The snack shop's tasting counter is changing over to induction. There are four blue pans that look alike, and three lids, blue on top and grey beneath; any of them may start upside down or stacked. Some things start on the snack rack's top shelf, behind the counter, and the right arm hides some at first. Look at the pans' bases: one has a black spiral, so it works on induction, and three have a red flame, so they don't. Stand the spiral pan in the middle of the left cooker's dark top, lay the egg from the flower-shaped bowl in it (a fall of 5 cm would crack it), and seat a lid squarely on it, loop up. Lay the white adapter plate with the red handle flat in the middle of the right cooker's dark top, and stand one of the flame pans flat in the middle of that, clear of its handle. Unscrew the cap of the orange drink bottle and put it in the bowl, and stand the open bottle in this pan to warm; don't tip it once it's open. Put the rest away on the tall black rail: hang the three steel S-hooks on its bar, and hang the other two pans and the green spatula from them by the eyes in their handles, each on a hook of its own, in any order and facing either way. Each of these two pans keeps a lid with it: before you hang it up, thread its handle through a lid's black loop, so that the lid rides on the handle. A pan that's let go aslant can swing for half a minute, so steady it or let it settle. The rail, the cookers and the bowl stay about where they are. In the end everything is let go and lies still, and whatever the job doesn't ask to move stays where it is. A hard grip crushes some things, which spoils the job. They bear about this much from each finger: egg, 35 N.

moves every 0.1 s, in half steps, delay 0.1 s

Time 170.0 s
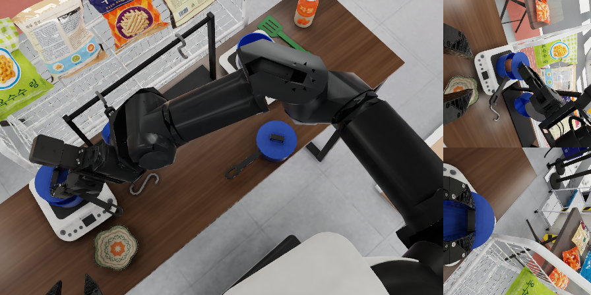C571 R405723308430571506509500600032e527644321 L427706257479557580597501525047e452642124

hold
hold
hold
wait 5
R501508498499498502490
R502516497501496503490
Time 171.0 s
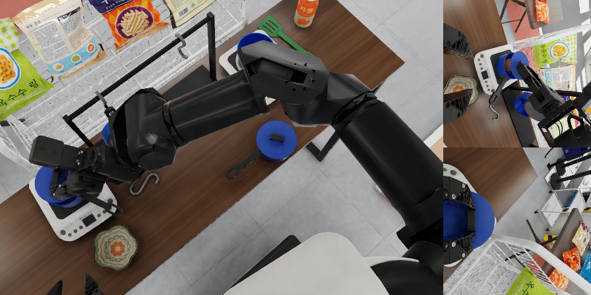C571 R405723308429570506509500600032e527646321 L427706257479556580597501525047e452642124

R504520493501494503490
R504518489
R501516494
R501514494
R500514496
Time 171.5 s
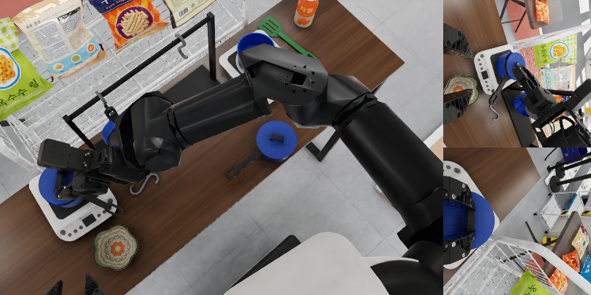C571 R405727308428569505507500600032e528648321 L427706257479556580597501525047e452642124

R499512495
R497506493e501514498
R498502492e501512498
R500502493497498501516
R499498497500498500516
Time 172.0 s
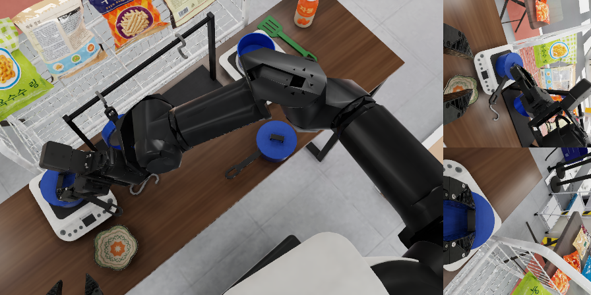C571 R405729307428569504506500600032e529650321 L427706257479556580597501525047e452642124

R499498497500500500514
R499498497500500500507
R499500495
R499500495
R500500496
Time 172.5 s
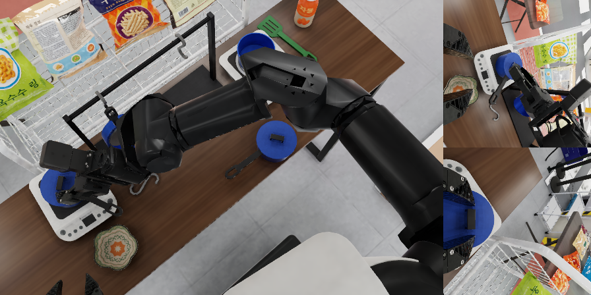C571 R405729307428569504506500600046e529650321 L427706257479556580597501525047e452642124

hold
hold
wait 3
R523468500
R547436500
R559444496499494502500
